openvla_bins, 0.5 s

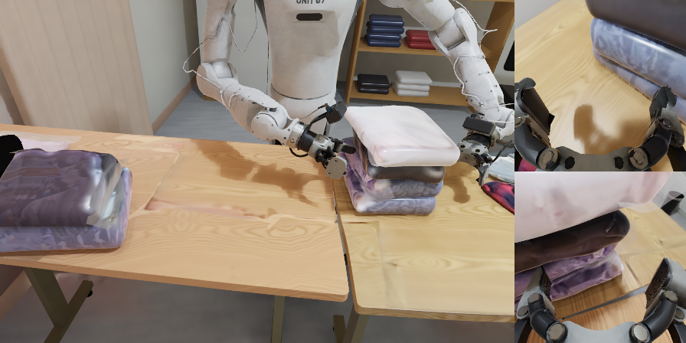R 247 -24 921, 88 44 -18, -40 46 -80, 120. L 536 5 969, -69 64 -33, -65 -36 67, 120. Camera 622, 1 -82 -57

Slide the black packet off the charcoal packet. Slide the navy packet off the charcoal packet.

129 128 127 128 128 128 255 110 128 126 127 128 128 255
